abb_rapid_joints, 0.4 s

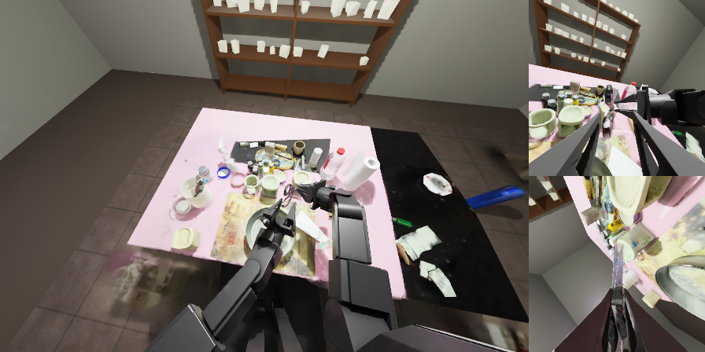R joints 2 -7 -12 -92 -74 -41 56, 487 -115 212, 56 66 -51, -68 2 -73, 17. L joints -16 -3 -41 92 15 13 15, 399 -53 277, 90 -43 -5, -39 -86 33, 45. Torso joints 0. Base. Camera 219 24 776, 50 0 -87, 0 -100 0
T_ROB_R: MoveAbsJ [2.2,-6.6,-11.9,-91.9,-74.4,-40.7,56.4], vmax, fine, tool0;
T_ROB_R: g_MoveTo 16.8;
T_ROB_L: MoveAbsJ [-16.3,-3.3,-41.4,92.3,14.9,12.7,14.9], vmax, fine, tool0;
T_ROB_L: g_MoveTo 44.8;
Set_torso [0.0];
Set_base [0.0,0.0,0.0];

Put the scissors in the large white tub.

T_ROB_R: MoveAbsJ [2.8,-4.9,-9.7,-92.9,-77.7,-41.9,53.6], vmax, fine, tool0;
T_ROB_R: g_MoveTo 0.0;
T_ROB_L: MoveAbsJ [-14.7,-2.3,-41.4,90.7,15.1,12.6,14.4], vmax, fine, tool0;
T_ROB_L: g_MoveTo 44.9;
